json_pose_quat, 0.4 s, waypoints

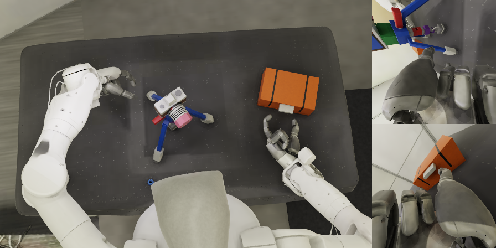R 425 -345 67, 95 -30 13, -30 -95 -2, 71, tips -56 -57 199, -55 -140 198, -23 -77 97, -4 -81 91, 15 -88 82. L 549 160 146, -41 -58 -70, 81 11 -57, 59, tips -50 65 200, -50 136 199, -21 75 100, -1 76 94, 18 83 84. Camera 75 26 1538, 24 -2 -97, -10 -100 0
{"right": {"position": [0.425, -0.345, 0.067], "rotation": [0.106, 0.651, -0.108, 0.744], "gripper": 0.071, "thumb": [-0.056, -0.057, 0.199], "index": [-0.055, -0.140, 0.198], "middle": [-0.023, -0.077, 0.097], "ring": [-0.004, -0.081, 0.091], "little": [0.015, -0.088, 0.082]}, "left": {"position": [0.549, 0.160, 0.146], "rotation": [0.004, 0.544, 0.745, -0.385], "gripper": 0.059, "thumb": [-0.050, 0.065, 0.200], "index": [-0.050, 0.136, 0.199], "middle": [-0.021, 0.075, 0.100], "ring": [-0.001, 0.076, 0.094], "little": [0.018, 0.083, 0.084]}}

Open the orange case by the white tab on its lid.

{"right": {"position": [0.433, -0.350, 0.068], "rotation": [0.113, 0.653, -0.108, 0.741], "gripper": 0.066, "thumb": [-0.055, -0.060, 0.199], "index": [-0.054, -0.137, 0.198]}, "left": {"gripper": 0.058}}
